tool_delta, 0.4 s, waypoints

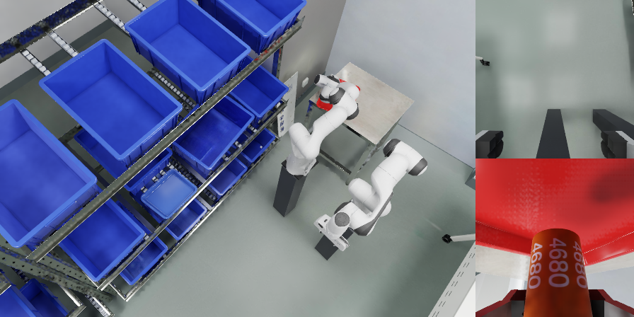R 786 2015 1724, 83 54 12, -13 -1 99, 43. L 469 1812 531, -2 100 -1, -66 0 75, 78. Camera 2126, -1 87 49, 100 1 0

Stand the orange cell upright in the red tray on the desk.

R543506496497501496457
